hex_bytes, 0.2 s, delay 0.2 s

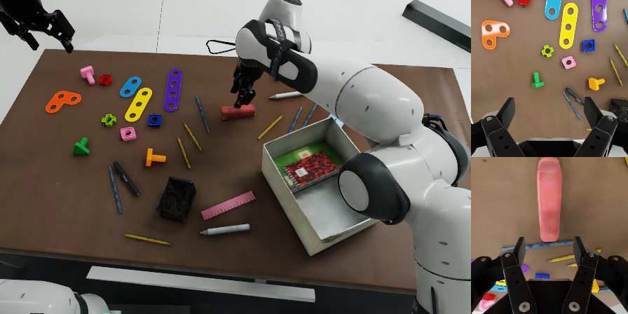R -16 756 665, -38 92 -7, 16 -1 -99, 61. L -451 507 608, 1 100 3, 99 -1 -16, 87. Camera 847, -2 86 51, 100 2 0

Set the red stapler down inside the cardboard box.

8037FE8088078008094EE80080080080080080000B
